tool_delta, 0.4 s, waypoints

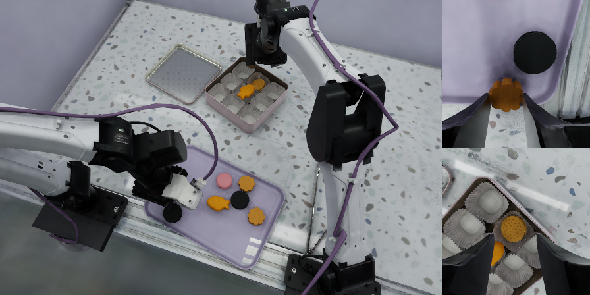R 111 613 572, -3 82 57, 100 0 6, 50. L -149 686 225, 28 95 -13, -40 -1 -92, 39. Camera 718, 0 89 45, 100 0 0

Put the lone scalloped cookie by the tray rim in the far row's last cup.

R390514410503487491499 L510409441516502455461
